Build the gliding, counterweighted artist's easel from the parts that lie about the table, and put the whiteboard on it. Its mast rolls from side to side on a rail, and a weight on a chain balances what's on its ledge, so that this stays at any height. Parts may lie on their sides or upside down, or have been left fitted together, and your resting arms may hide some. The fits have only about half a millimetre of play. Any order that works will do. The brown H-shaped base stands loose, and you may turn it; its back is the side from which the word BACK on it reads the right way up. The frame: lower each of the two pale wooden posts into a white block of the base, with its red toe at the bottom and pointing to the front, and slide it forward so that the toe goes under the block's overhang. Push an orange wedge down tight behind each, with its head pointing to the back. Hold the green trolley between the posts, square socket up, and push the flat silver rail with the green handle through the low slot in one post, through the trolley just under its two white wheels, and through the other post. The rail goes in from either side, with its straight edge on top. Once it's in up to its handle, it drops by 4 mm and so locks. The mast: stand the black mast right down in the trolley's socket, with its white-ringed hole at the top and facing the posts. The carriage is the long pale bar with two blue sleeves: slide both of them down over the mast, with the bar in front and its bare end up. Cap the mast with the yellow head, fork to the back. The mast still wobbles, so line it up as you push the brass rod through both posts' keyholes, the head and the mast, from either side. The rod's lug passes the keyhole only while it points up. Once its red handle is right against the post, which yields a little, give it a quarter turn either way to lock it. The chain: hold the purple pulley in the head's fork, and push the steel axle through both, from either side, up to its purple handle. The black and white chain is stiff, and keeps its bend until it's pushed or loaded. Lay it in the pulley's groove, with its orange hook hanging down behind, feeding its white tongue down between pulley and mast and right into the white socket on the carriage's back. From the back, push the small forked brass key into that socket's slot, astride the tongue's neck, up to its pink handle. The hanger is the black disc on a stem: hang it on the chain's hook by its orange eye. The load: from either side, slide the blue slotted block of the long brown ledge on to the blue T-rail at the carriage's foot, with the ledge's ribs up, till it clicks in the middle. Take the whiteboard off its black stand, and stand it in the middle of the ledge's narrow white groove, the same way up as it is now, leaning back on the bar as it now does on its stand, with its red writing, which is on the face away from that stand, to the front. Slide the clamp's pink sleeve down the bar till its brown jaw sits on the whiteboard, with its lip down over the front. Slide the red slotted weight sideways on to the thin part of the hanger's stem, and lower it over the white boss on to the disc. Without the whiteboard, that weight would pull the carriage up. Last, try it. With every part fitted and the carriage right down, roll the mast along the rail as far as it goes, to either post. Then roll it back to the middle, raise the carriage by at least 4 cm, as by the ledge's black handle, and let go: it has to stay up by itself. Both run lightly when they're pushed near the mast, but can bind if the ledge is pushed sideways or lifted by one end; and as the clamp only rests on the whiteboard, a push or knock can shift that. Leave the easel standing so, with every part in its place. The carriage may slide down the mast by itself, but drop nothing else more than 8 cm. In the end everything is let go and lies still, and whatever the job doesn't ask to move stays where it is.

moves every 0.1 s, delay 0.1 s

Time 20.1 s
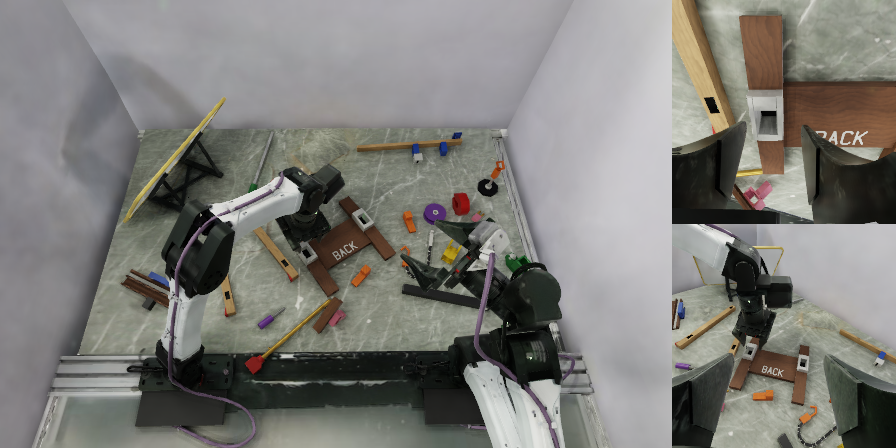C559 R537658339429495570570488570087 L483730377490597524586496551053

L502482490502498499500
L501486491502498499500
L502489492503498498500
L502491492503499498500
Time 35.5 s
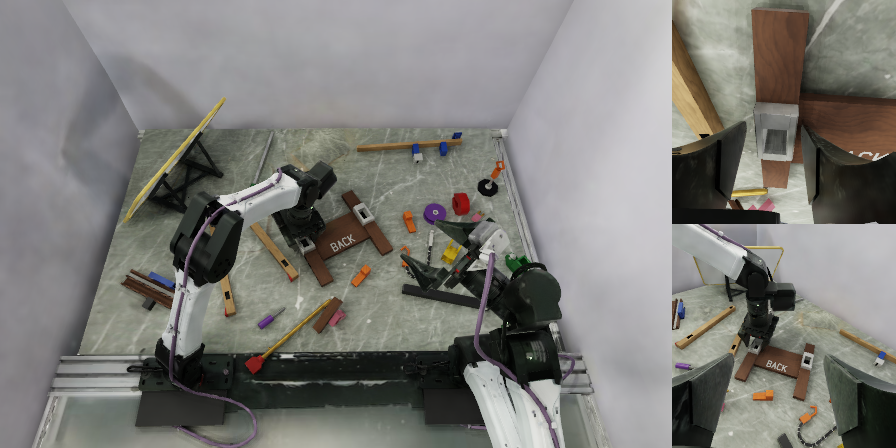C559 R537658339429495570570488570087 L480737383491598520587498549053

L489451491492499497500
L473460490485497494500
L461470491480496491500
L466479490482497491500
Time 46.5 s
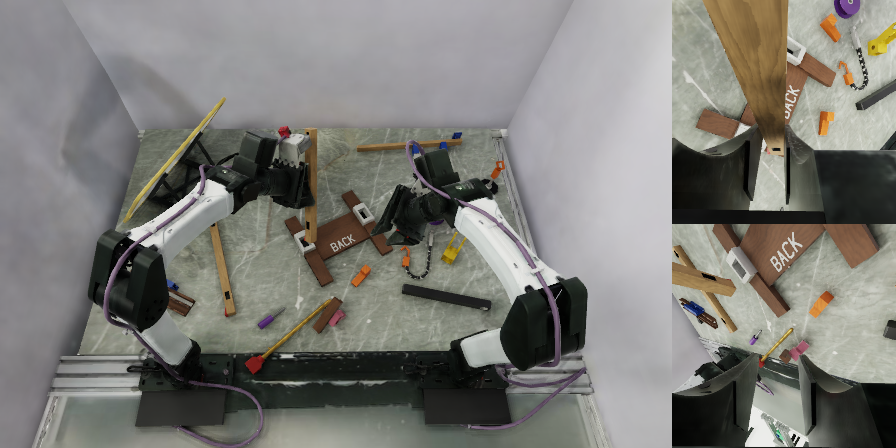C559 R526701366451584522579554471039 L493695390572557540566464434020

R496526496474513492500 L521442501540518490490
R496527494475513491500 L519445499539517490490
R497526493475513490500 L518447497539516490490
R497527491475513489500 L516451497535514490490
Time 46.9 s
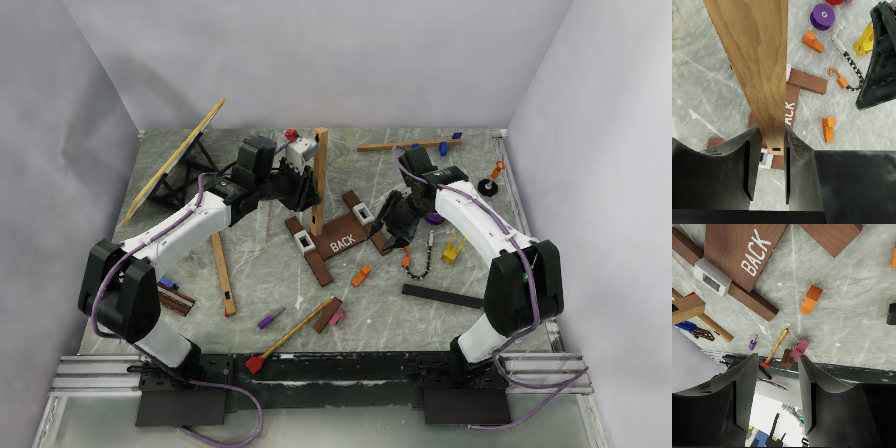C559 R524711367460591507579538451039 L497690387580545541554479418020

R498527490475513488500 L514453497532512490490
R500518490482510490500 L510455501527509491490
R501516489484509490500 L507458503522506492490
R501513489486508491500 L505459503518504492490
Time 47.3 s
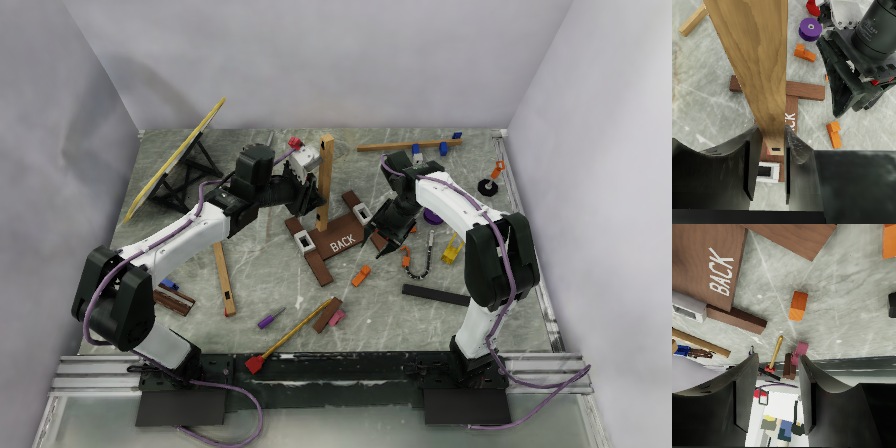C559 R523720366469595493576520439039 L500687385584537539546490412020

R500514490486507491500 L504461503516503493490
R501512489487505493500 L504463502515502493490
R502509489490504494500 L503464502514502493490
R502505489492503495500 L503464502514502493490
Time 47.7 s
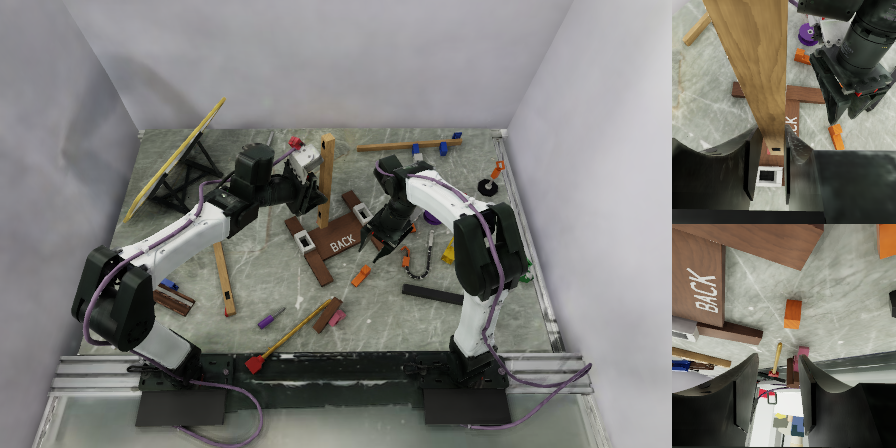C559 R523725366473595486574511434039 L500686385585536539545491411020

R501504490494503496500 L503465502514502494490
R501506490493502496500 L503465501513502494490
R501508489493502496500 L502465501513502494490
R501509489493502496500 L502465501513502493490
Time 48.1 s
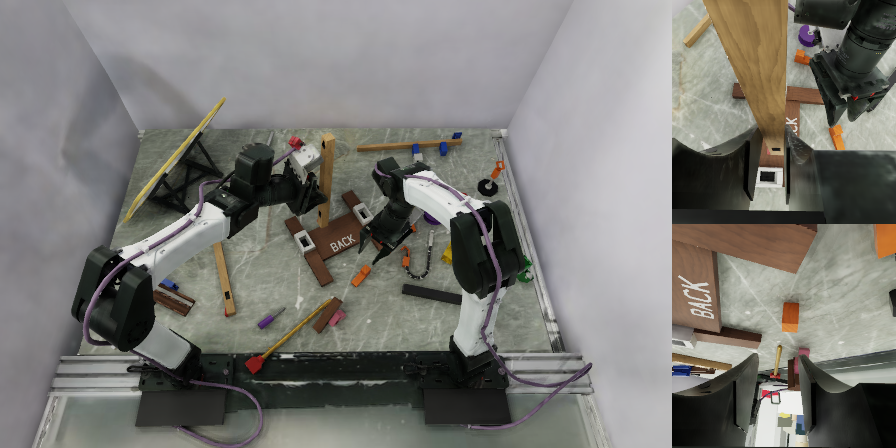C559 R522727366475595485573508432039 L500686385585536539545491411020

R501507490494502496500 L502465501513502494490
R501505490495501496500 L502465501513502494490
R502503490495501497500 L502465501513502494490
R503502490495501497500 L502465502513501494490
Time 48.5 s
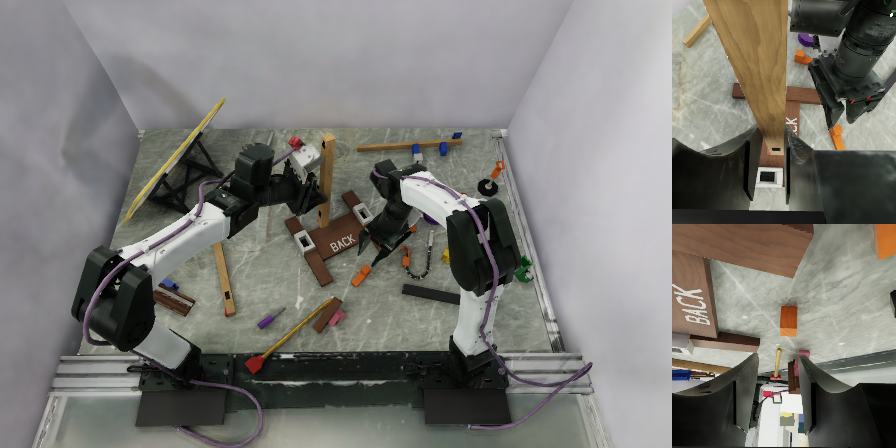C559 R522728365476596483572506431039 L500686385585536539545491411020

R503502490495501497500 L502465502513501494490
R503502490495501497500 L502465501513502493490
R503502490495501497500 L502465501513501493490
R503502490495500497500 L502465501513501494490
R503502490495500497500 L502465502513501494490
R503502490495500497500 L502465502513501494490
R503501490496500497500 L502465502513501494490
R503501491496500498500 L502465502513501494490
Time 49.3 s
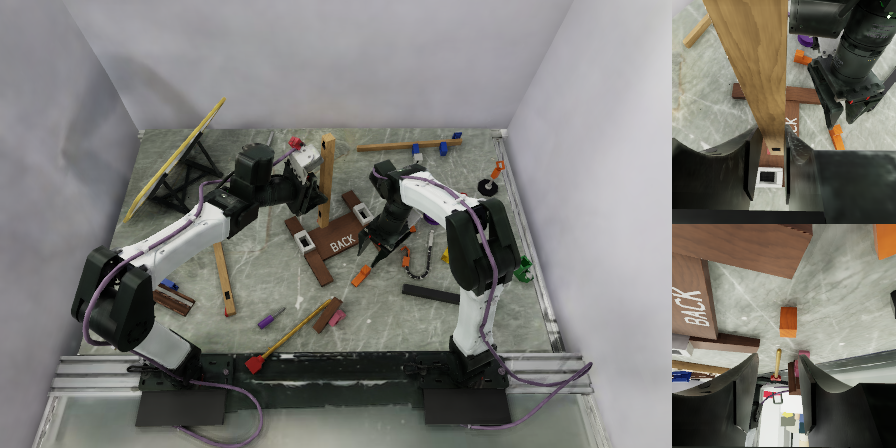C559 R522729365476596483572506431039 L500686385585536539545492411020

R503501491496500498500 L502466502513501494490
R503501490496500498500 L502465502513501494490
R503501490496500498500 L502468502512501494490
R503501490496500498500 L502473503511501495490
R503501490495500497500 L502477503510501495490
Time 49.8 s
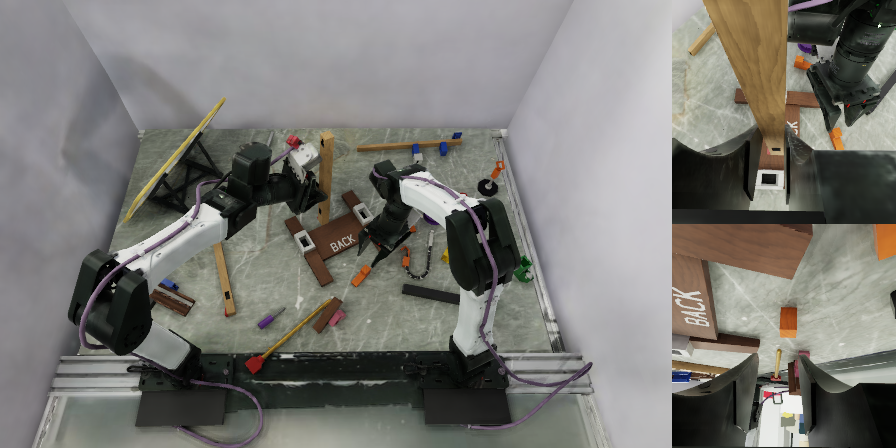C559 R522729365476596483572506431039 L500683385585533540544494411020

R503501490495500497500 L502478503509501495490
R503501490495500497500 L502478503509501495490
R503501490496500498500 L502479502509501496490
R503500491496500498500 L502479502508501496490
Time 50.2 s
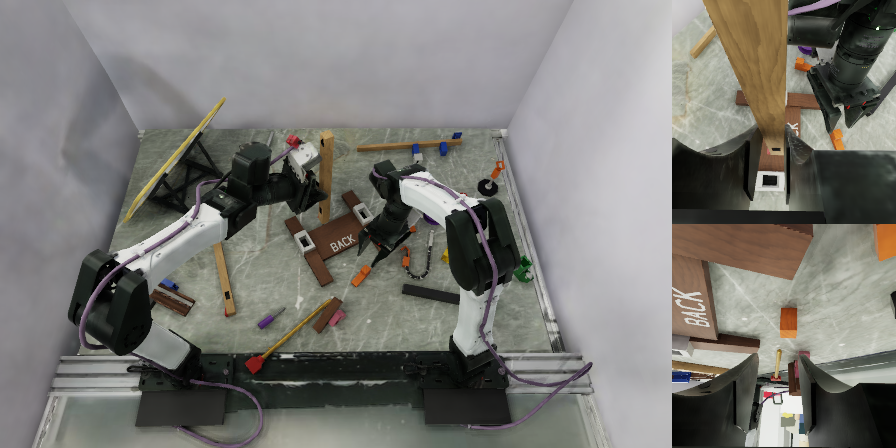C559 R522729365476596483572506431039 L501682385586532540544495410020

R502500491496500498500 L502479502508501496490
R502500491496500498500 L502479502508501496490
R502500491496500498500 L502479502508501496490
R502500492496500498500 L502479502508501496490
R503500492496501498500 L502480502508501496490
R503500492497501498500 L501483501507501496490
R503500493497501498500 L501489501504501498490
R503500493497500498500 L501496501
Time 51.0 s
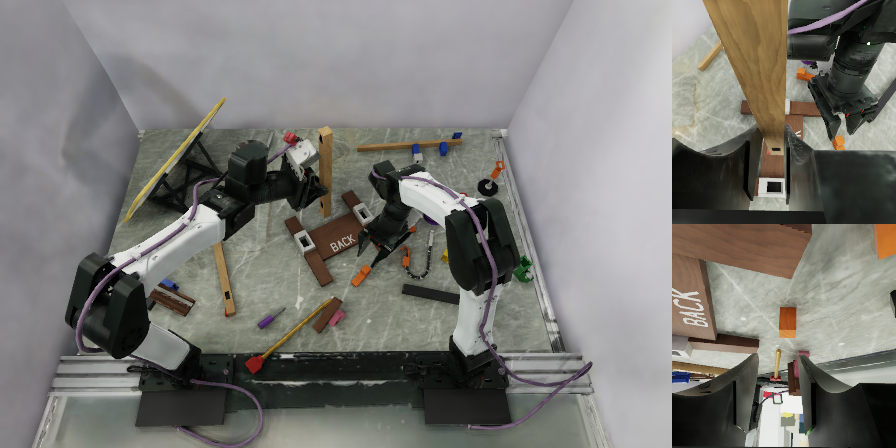C559 R522729365476596483572505431039 L501677385587527542543499410020

R503500493497500498500
R502500493497500498500
R500507491497500499500
R499513490
R499514490
R499516492
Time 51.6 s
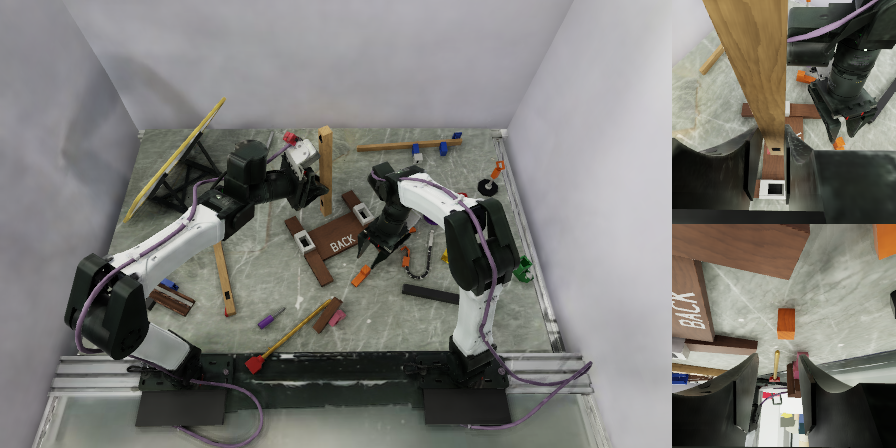C559 R522731363477596481572504431039 L501677385587527541543499410020

R498515494
R498514495
R499511495
R499510495
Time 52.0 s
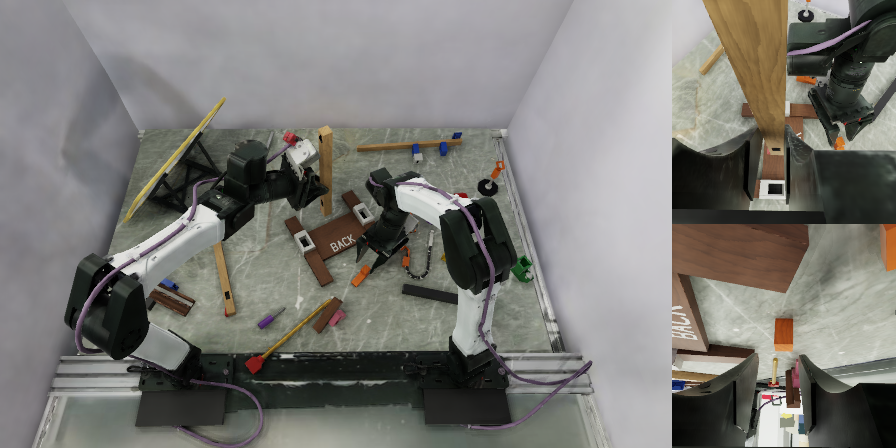C559 R521734363477596482572504431039 L501677385587527541543499410020

R499510494
R499512493
R499512493
R500510494
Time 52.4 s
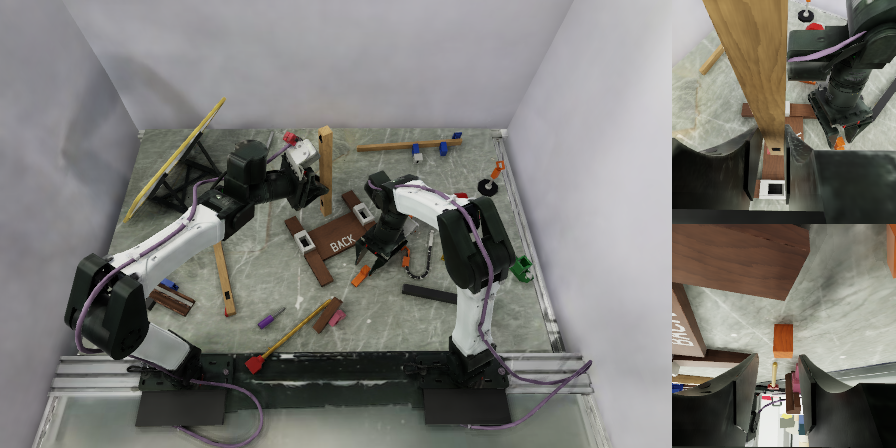C559 R521737362478596481572503431039 L501677385587527541543499410020

R501507495
R501504495
R502503494
R502503494 L500502500
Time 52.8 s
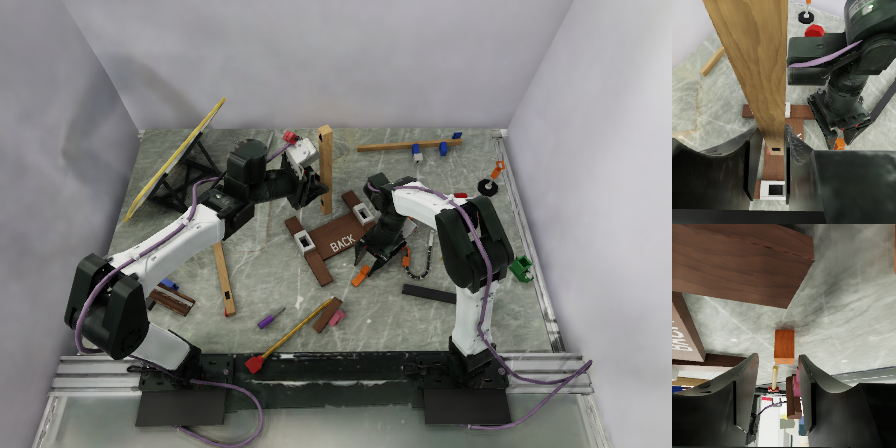C559 R521737362477596482572504431039 L501677385587526541543500410020

R502503494
R502503494
R502503494
R502503494
R502503494
R501502496
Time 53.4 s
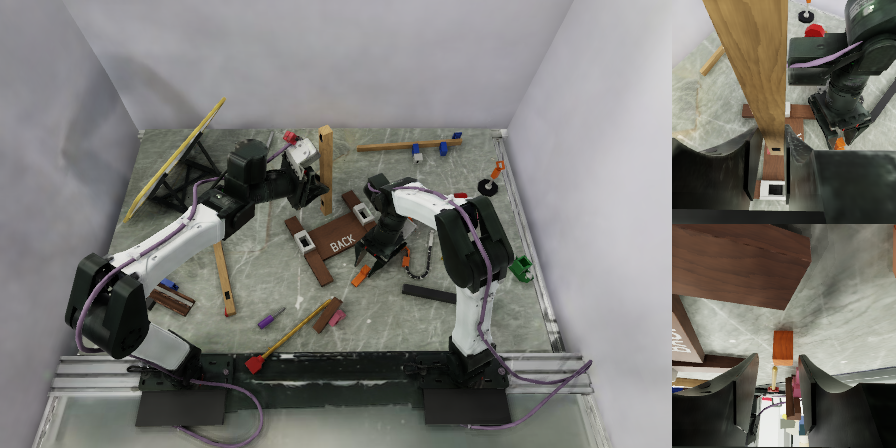C559 R521738362478596481572503431039 L501677385587526541543500410020

R500501498
hold
hold
R500500499500500500462
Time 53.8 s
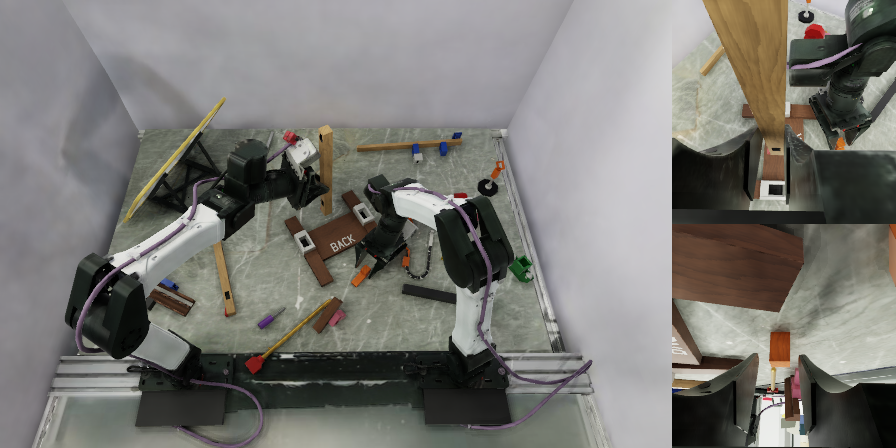C559 R521738361478596481572503431038 L501677385587527541543500410020

R500500499500500500462
R500500499500500500475
R500500500500500500483
R500500500500500500483
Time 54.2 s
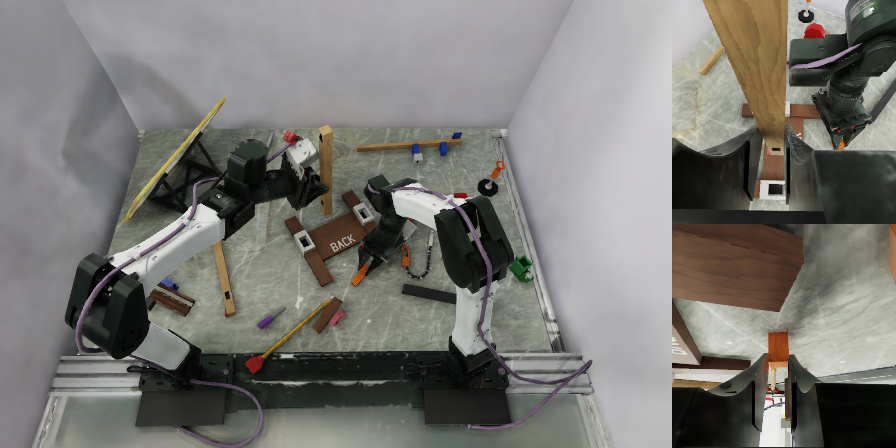C559 R521738361478596481572503431018 L501677385587527541543499410020

R500500499500500500483
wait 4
R500487499
R501473499
R502465501507495502490
R503458504514491505490
R503458509521487508490
R504465509524485508490
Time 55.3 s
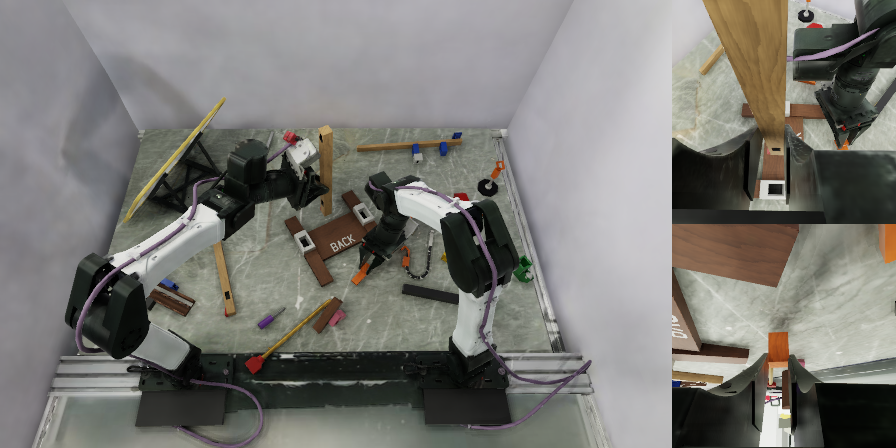C559 R521729361475596488575512435018 L501677385587527541543499410020

R506477509524483507490 L509502507
R507483512525483506490 L519503513
R506484515526484506490 L531507519
R504482517527485506490 L537510522
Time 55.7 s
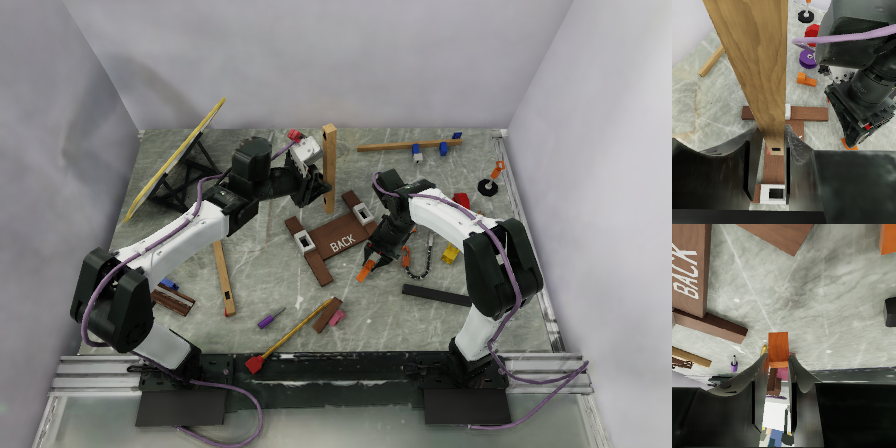C559 R523726360471596499582524448018 L505679388587528540542499409020

R503482518524487505490 L534508521502498498490
R503482520524488504490 L534507521503497497490
R504483520524488504490 L534506521503497496490
R505484519523489503490 L536505522504497496490
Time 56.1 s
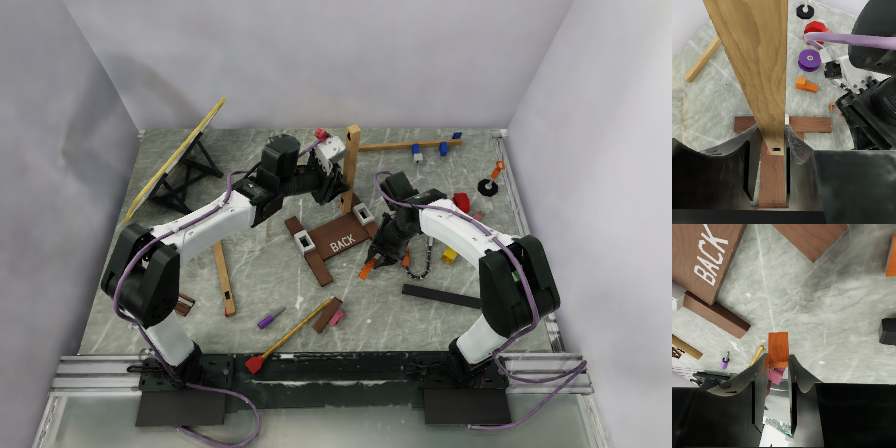C559 R523723361467594511586535463018 L516685393587531539541498409020

R506481520526488503490 L533513519504497496490
R506478522529488503490 L528520517503497496490
R505480520525490502490 L518514512503497496490
R505478522527490502490 L511512510503497495490
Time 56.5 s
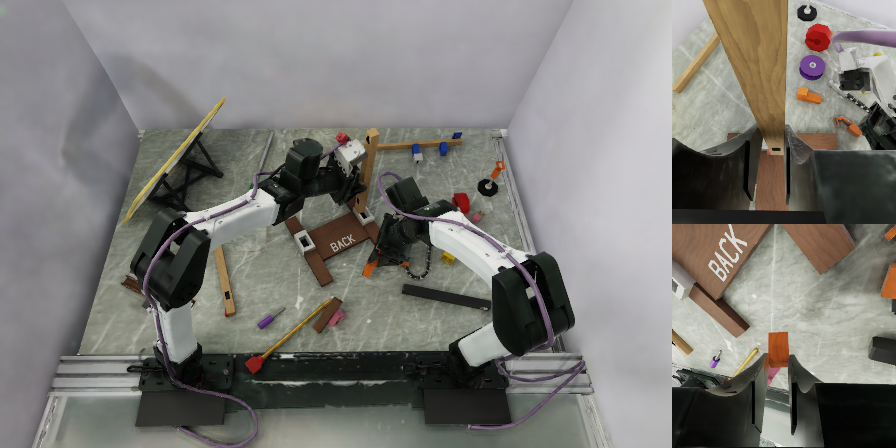C559 R525721361463590524588542478018 L525695397587532539542498409020

R505477524529489501490 L506507508504497495490
R507477523531488501490 L504501505505498494490
R508473523534488500490 L502503502503498496490
R507470525536488499490 L500506500
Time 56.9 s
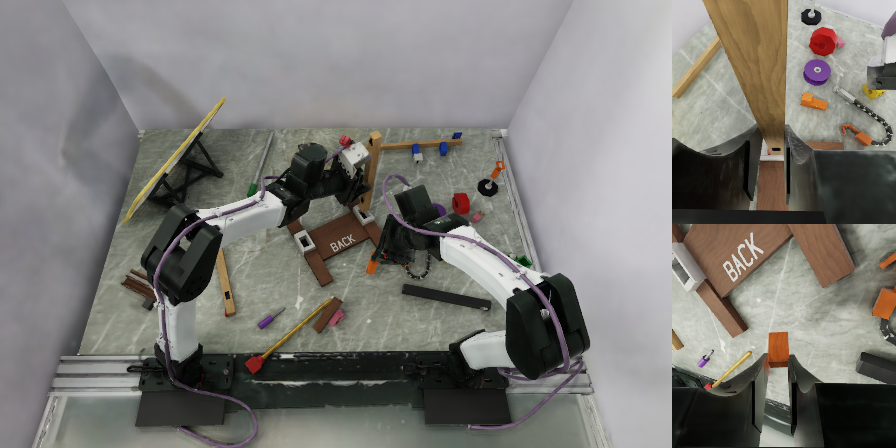C559 R527718362459584536589546496018 L526695399587527541542500409020

R507469525537489499490 L500506499
R508468526537489498490 L500506499
R508467526537490497490 L500507499
R509465525538491496490 L500508498
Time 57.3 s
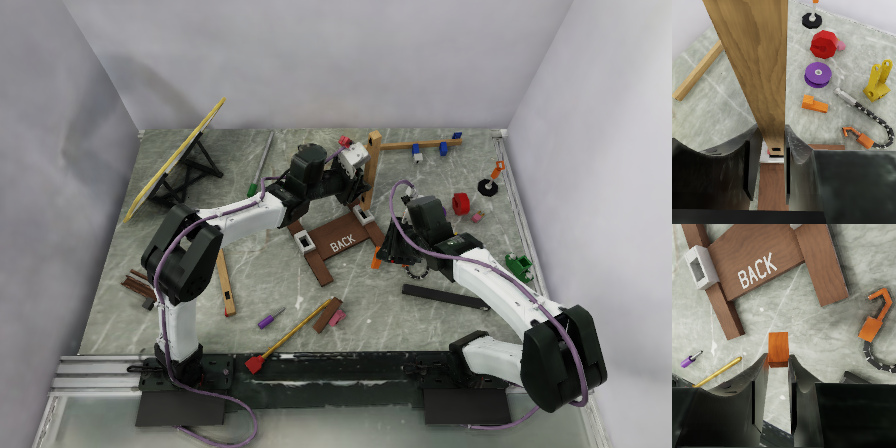C559 R529715363455573552589543517018 L526695400587526541543501410020

R509463524538492495490 L500508498
R510462523538493495490 L500508498
R511460523539494495490 L499508498
R512459521539495494490 L499508498
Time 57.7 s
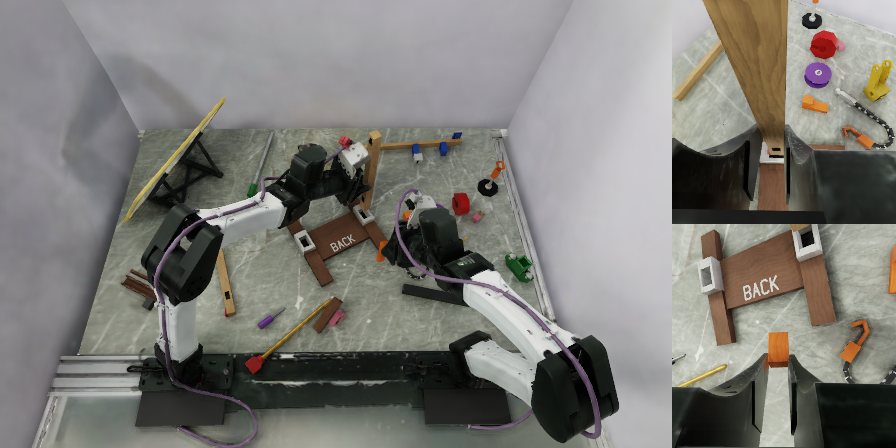C559 R531711364452559565588533534018 L526695400587526542543501410020

R511459519537496494490 L499507499
R508461519532497495490 L500505499
R508462518529498496490 L500504499
R508465516526500497490 L500504499
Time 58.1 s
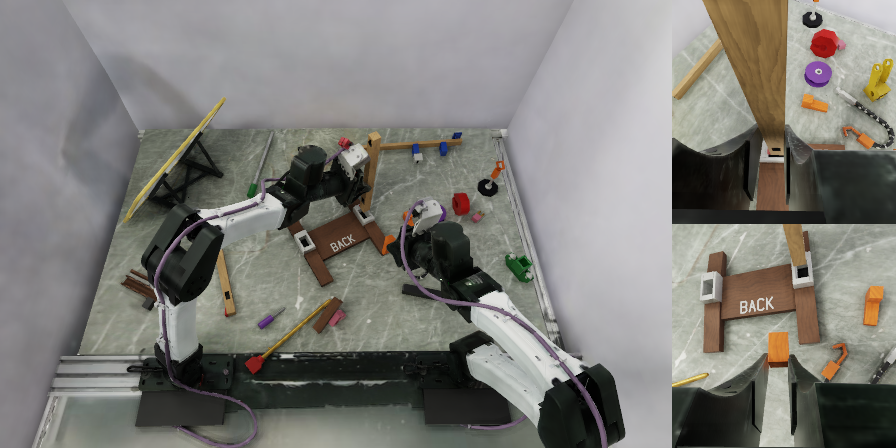C559 R533707365451545575587520545018 L526695400587526542543500410020

R509466513525500497490 L500505499
R507466512523500497490 L500505499
R507465512523500497490 L500505499
R508466512523501497490 L500504499
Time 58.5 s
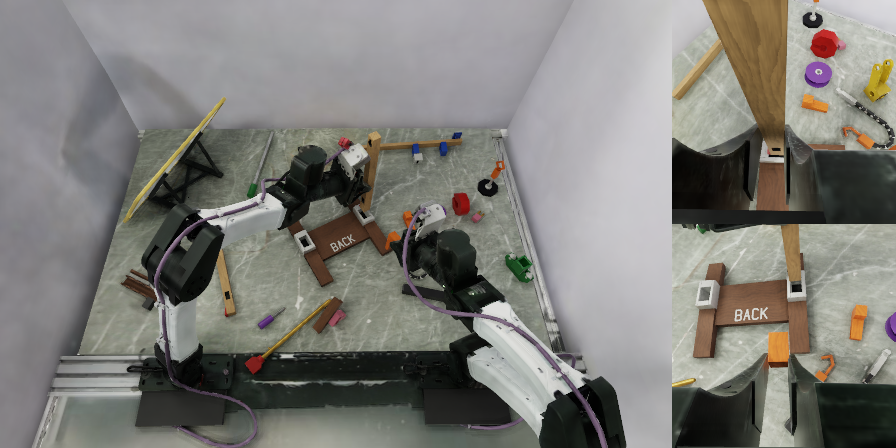C559 R535704365451537579587511548018 L526695400587526542543500410020

R507469511520501498490 L500504499
R506471511517502499490 L499504499
R505472511514502500490 L499504499
R504474511513502501490 L499504499
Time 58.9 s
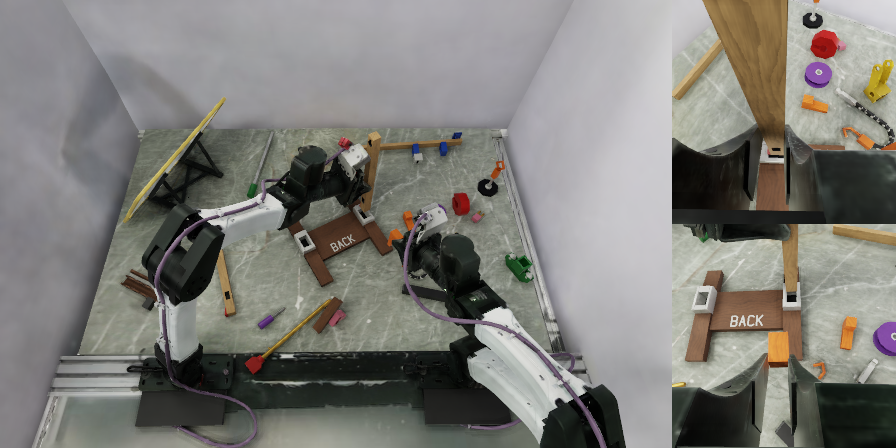C559 R536703366451532581587506550018 L526696400587526542543500410020

R504476510512502501490 L499504499
R504476509511502501490 L499503499
R504476509511502501490 L499503499
R504476509511502501490 L499504499
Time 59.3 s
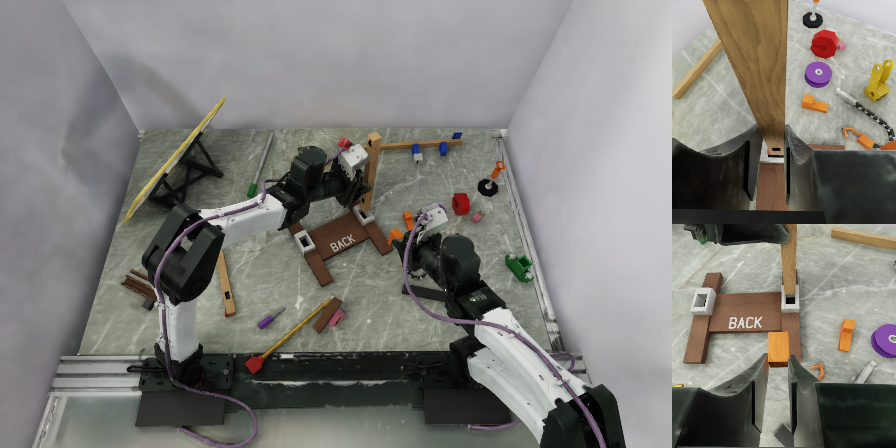C559 R536703366452531582587505549018 L526696400587526542543500410020

R504476509511502501490 L499503499
R504476509511501501490 L499503499
R504476509511501501490 L499503499
R503476509511501501490 L499503499
R502476509510501501490 L500503499
R502476508510501501490 L500503499
R502476508510501501490
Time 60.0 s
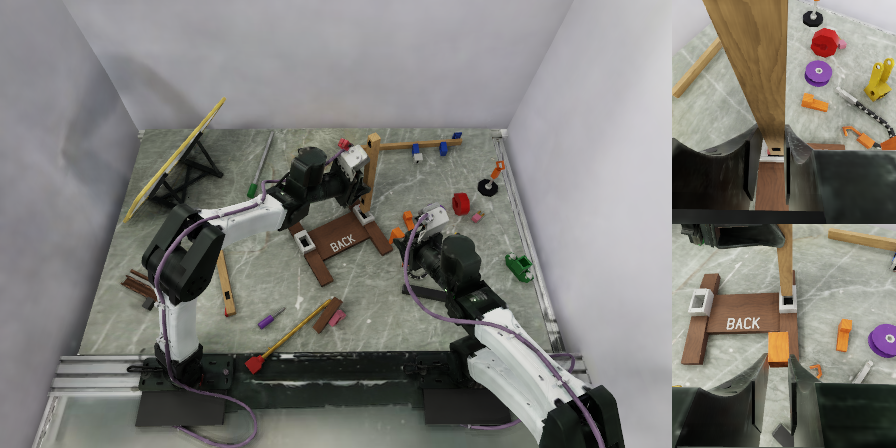C559 R536703366452531582587505549018 L526696399587526542544500410020

R501476508510501501490
R501476508510501501490
R501476508510501501490
R502477508510501501490
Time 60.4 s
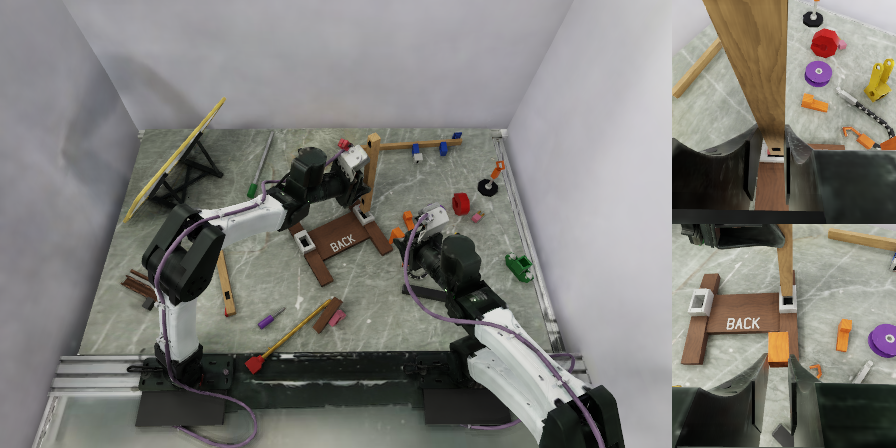C559 R536703366452531582587505549018 L526696399587526542544500410020

R502476508510501501490
R502476508510501501490
R501476508510501501490
R501476508510501501490
R502476508510501501490
R502476508510501501490
R502476508510501501490
R501476508510500501490 L500502500
R501476508510500501490 L500504500500501500490
R501476508510500501490 L501505500
R501476508510501501490 L501506500
R501476508510501501490 L501505500
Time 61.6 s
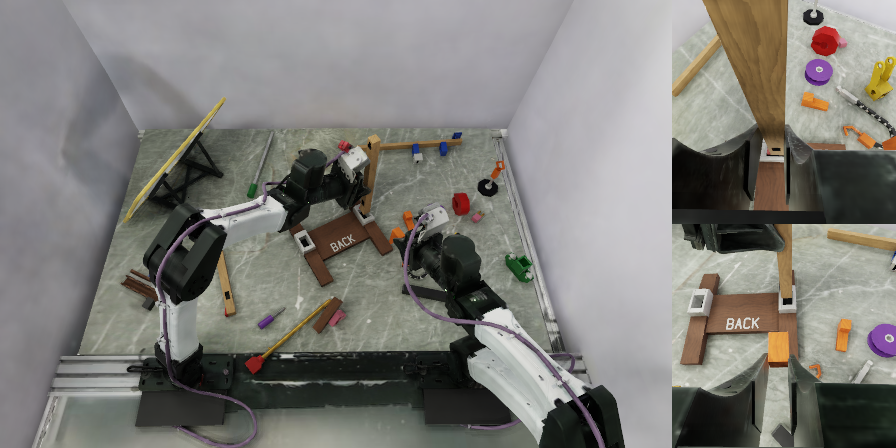C559 R536703366453531582587505549018 L526698399587526542544500410020

R501476508510501501490 L501504499
R502476508510501501490 L501502499
R502476508510501501490
R501477508510500501490
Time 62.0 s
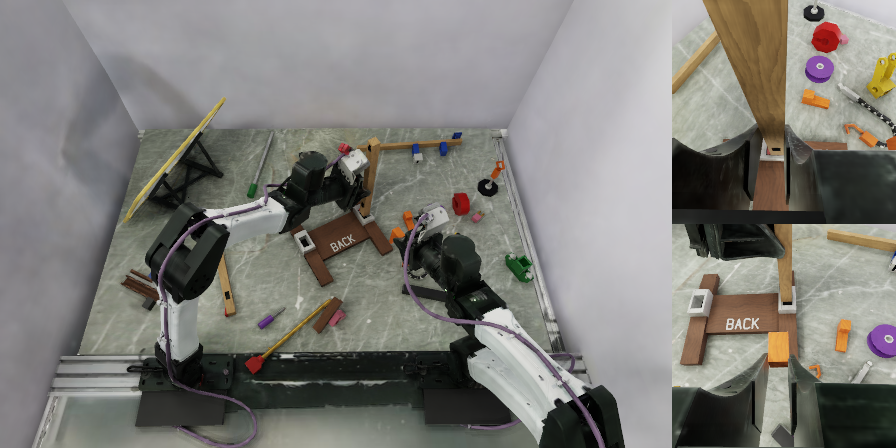C559 R536702366452530583587504549018 L526700399587526542544499410020

R501478507509500501490 L501498500
R501479507509500501490
R501480507508501501490
R501480507508501502490
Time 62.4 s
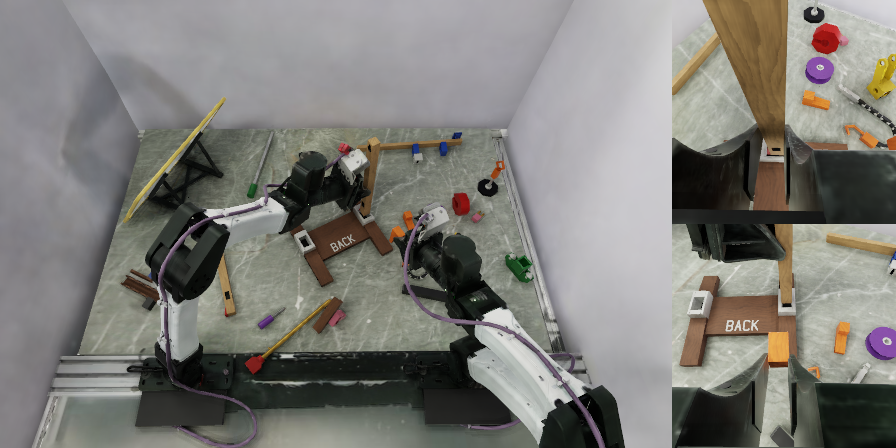C559 R536702367452530583587504549018 L527700399587526542544500410020

R501480507508501502490
R501480506508500502490
R501480506508500502490
R501481506508501501490
R501481506508501501490
R501481506508501501490
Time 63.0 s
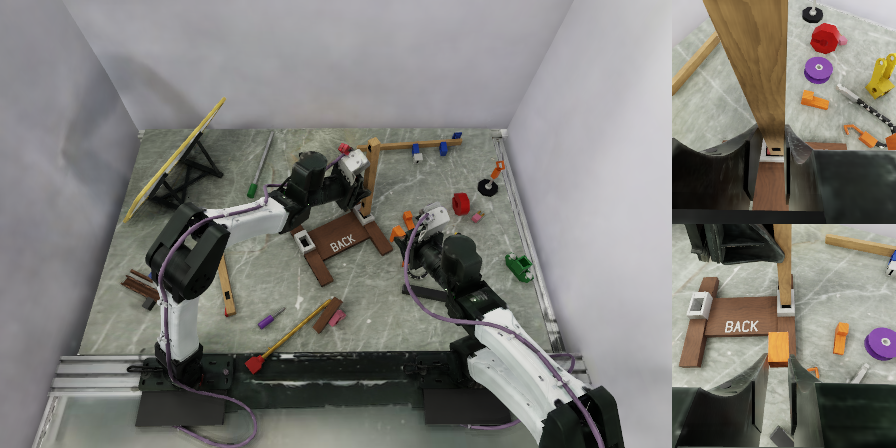C559 R537702367453529583587503549018 L527700399587526542543500410020

R501481506508500502490
R501481506508500501490
R500481506508500501490
R500481506508500501490
R500481506508500501490
R500481506507500501490
R500481506507500501490
R500482506507500502490
R500481506507500502490
R500481506507500501490
R501482506507501501490
R501482506507501501490
R500482506507500501490 L500502500
R500482505507500502490 L500504501
R500482505507500502490 L500507501
R500482506507500501490 L499509501
R500482506507500501490 L499510501
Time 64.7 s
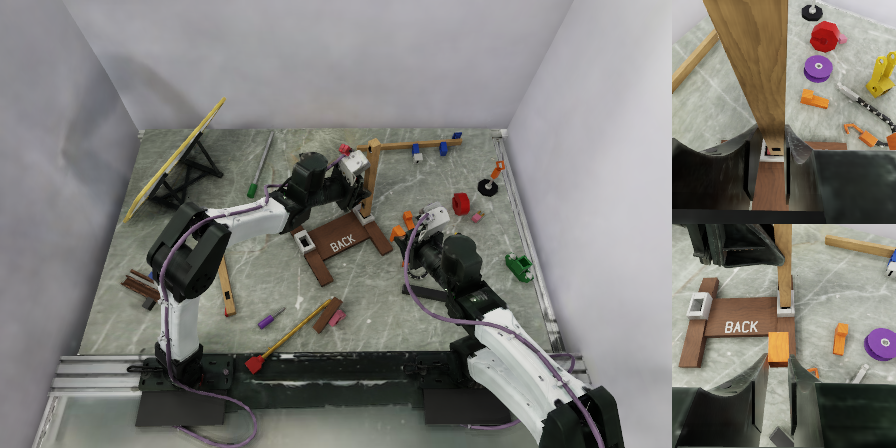C559 R537702367453529583587503549018 L527701399587526541543499410020

R500481506507500501490 L499511500
R500482506507500501490 L498514500
R500481506507500502490 L498516500
R500481506507500501490 L498518501
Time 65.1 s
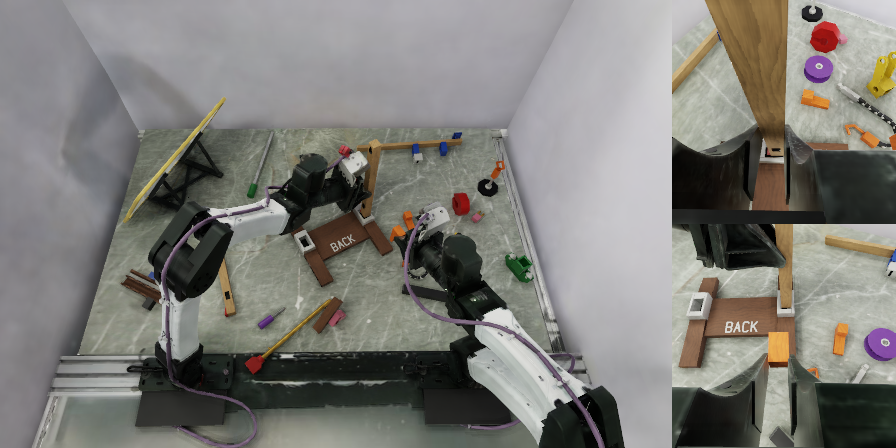C559 R537702367453529583587503549018 L527701399588525541543500410020

R500482506507500501490 L498521500
R501481506507501501490 L497524500
R501482506507501501490 L496526500498499503490
R500481506507500502490 L495526500497499503490
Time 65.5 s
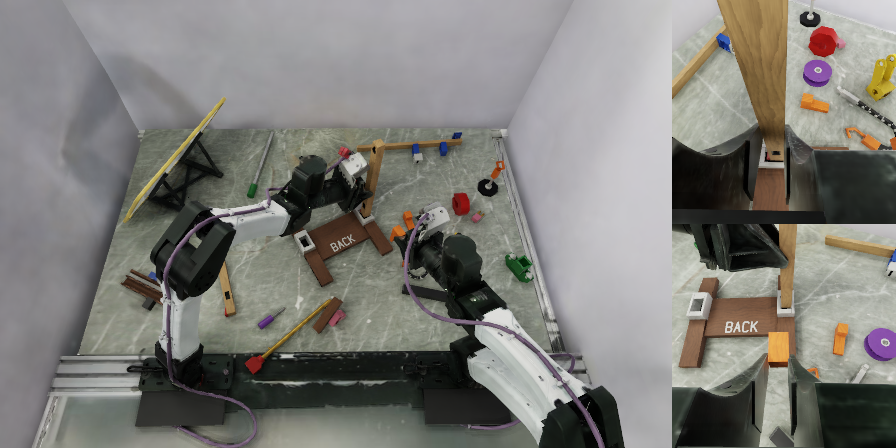C559 R537702367453529583587503549018 L528701399589522541542501409020

R500482506507500502490 L494526499496499504490
R500482505507500501490 L494525499496499504490
R500482506507500501490 L495524497496499504490
R500481506507500501490 L494521497496499504490
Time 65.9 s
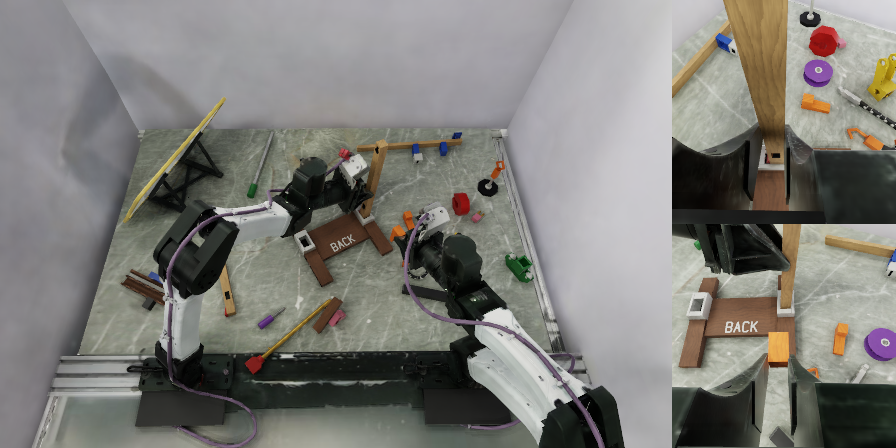C559 R537702367453529583587503549018 L528703400589521541541501409020

R500481506507500502490 L494521497496499504490
R500482506507500501490 L494521497496499504490
R500481506507500501490 L494521497496499504490
R501481506508501501490 L494521497496499504490
R500482506507500501490 L495520497496499504490
R500482506507500502490 L495520497496499505490
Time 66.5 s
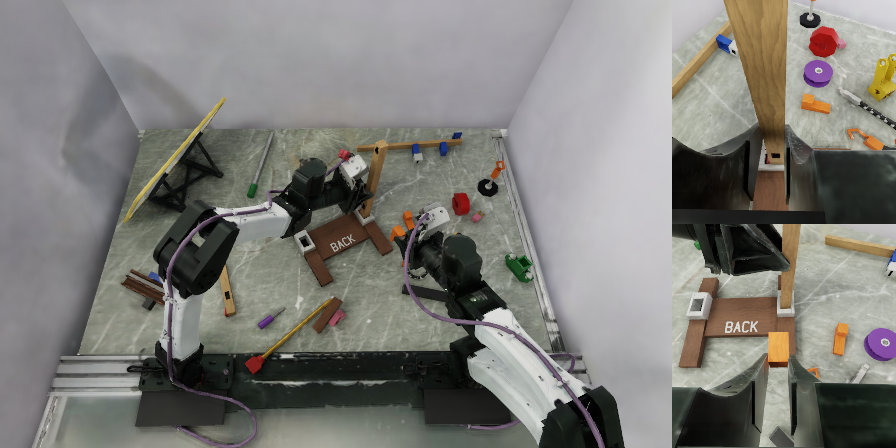C559 R537702367453529583587503549018 L528703400589521541541502409020

R500481506507500502490 L495520498496499505490
R500481506507500502490 L495520498496499505490
R501482506507501501490 L495520498496499505490
R501482506507501501490 L495520498496499505490
R500481506507500501490 L495520498496499505490
R500481506507500502490 L495520497496499505490
R500482505507500502490 L495519497496499505490
R500482506507500501490 L495519497495499505490
R500482506507500501490 L495519497495499505490
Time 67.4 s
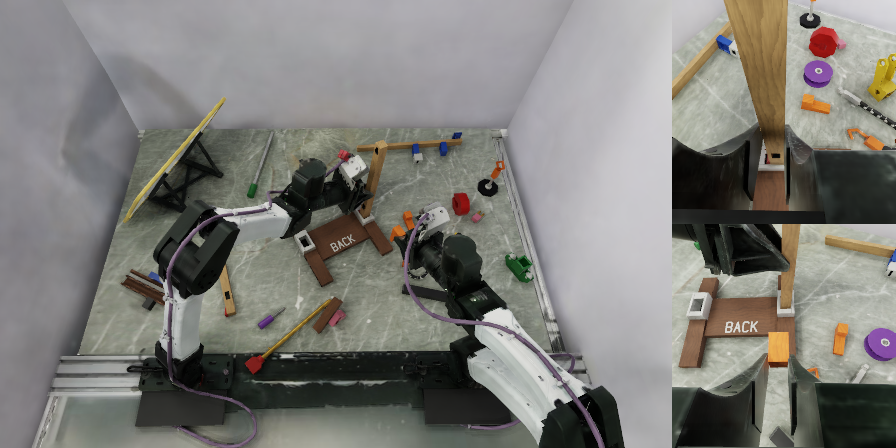C559 R537702367453529583587503549018 L528703400589520541541502409020

R500482506507500501490 L495519497495500505490
R500482506507500501490 L496519497495500505490
R500482506507500501490 L496519497495500505490
R500482506507500501490 L495519497495499505490
R501482505507501502490 L495519497495499505490
R501484505506501501490 L495519498495499505490
R500487503505500501490 L497513498496500504490
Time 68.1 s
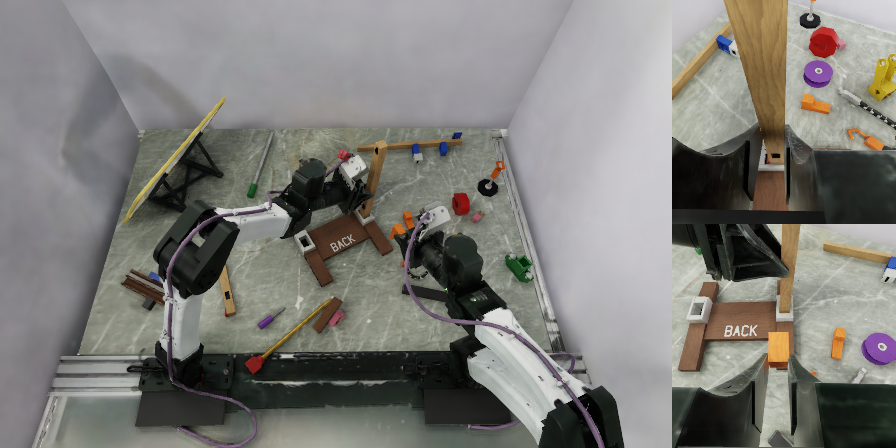C559 R537699367453526584587502549018 L528703400589520541541502409020

R500490503503500501490 L498508498497500503490
R500491502 L499502499498500502490
R501492502 L500495500500500501490
R500492502 L499490499498500502490
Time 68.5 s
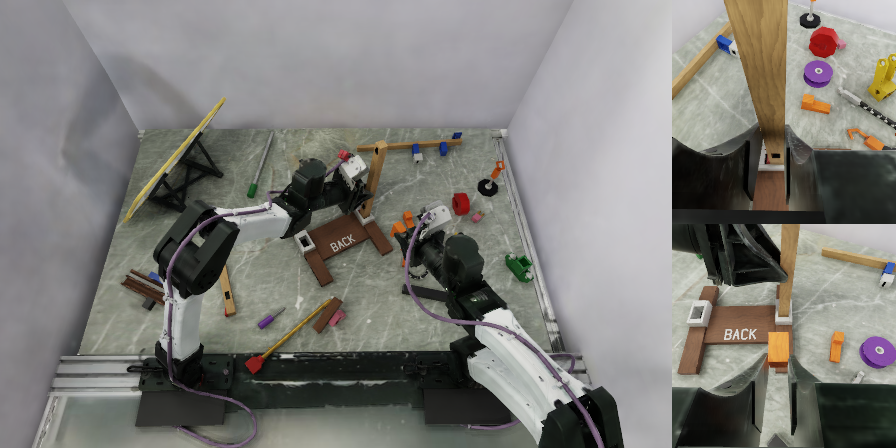C559 R537699368453525585588502548018 L528703400589520541541502409020

R500492502 L498484498498499503490
R499492501 L497480497496499504490
R499492501 L495475495496499505490
R499492501 L495476496496499504490
R500492502 L495476495498499502490
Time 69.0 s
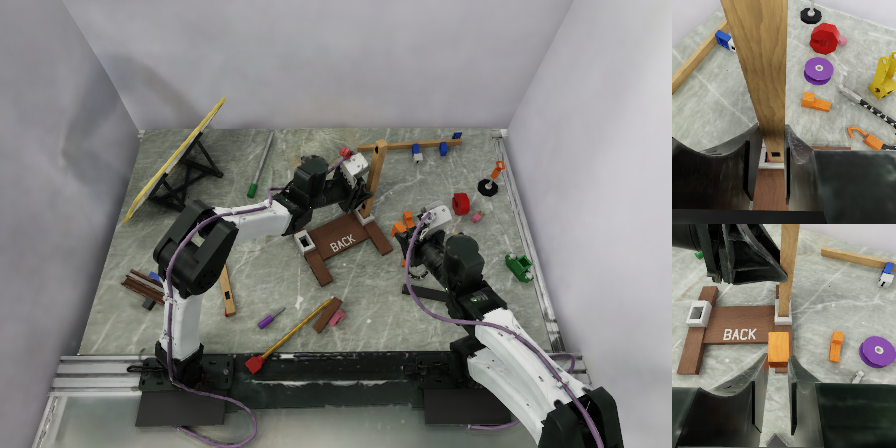C559 R537699368453525585588502548018 L528703400588526541542500409020

R500492502 L496475496
R499492501 L496475496
R499492501 L496475497
R499492501 L496475497
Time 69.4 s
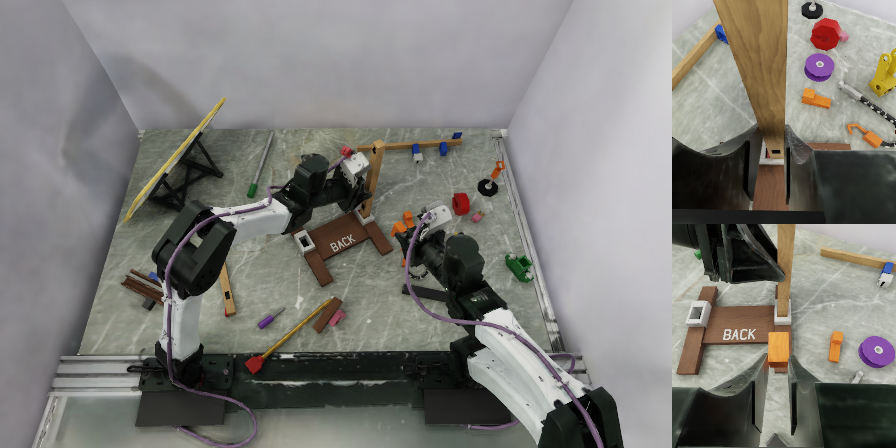C559 R537699368453525585588502548018 L528703400588526541542500409020

R499492501 L496475497
R499492501 L497475496
R499492501 L497475496
R499493501 L498475497
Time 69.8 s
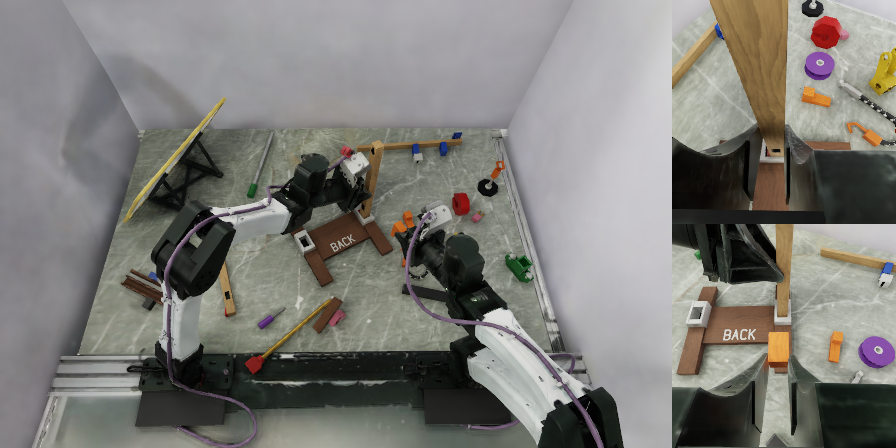C559 R537698368453524585588502548018 L527703400587528541543499410020

R499495501 L499475498
R499498501 L499475498
R499499500 L500475498
L500475498
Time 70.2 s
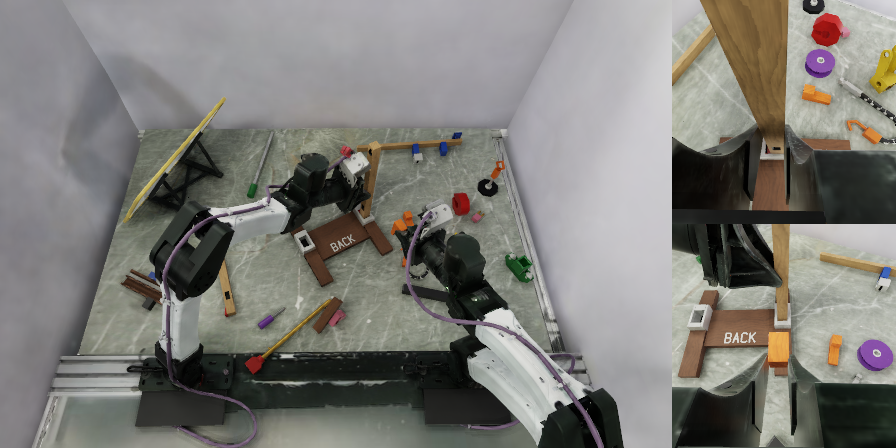C559 R537697368453523585588501548018 L527703399587529541543499410020

L500475498
L500475499
L500475498
L500475498
L500475498501500497490
L500475498
L500475498502500497490
L501475498502501497490
L500475498502500497490
L500475499502500497490
L500475498502500497490
L500477499501500498490
L500479499
L500480500
L499482500500500499490
L500484499
L500486499
L501486499
L500486499
L501486499
L501486499
L501486499
L500486499
L500486499
L501486499
L501486499
L501486499
L500486499
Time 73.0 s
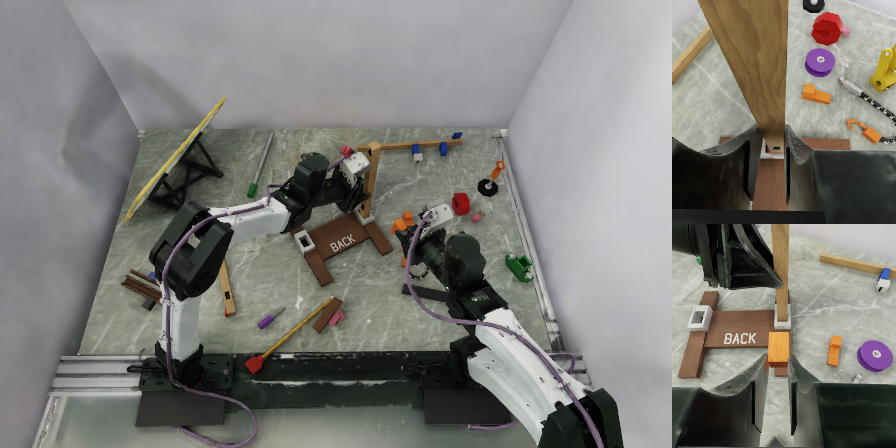C559 R537697368453523585588501548018 L527703399587529541543499410020

L500486499
L500486499
L501486499
L501486499
L501486499
L501486499
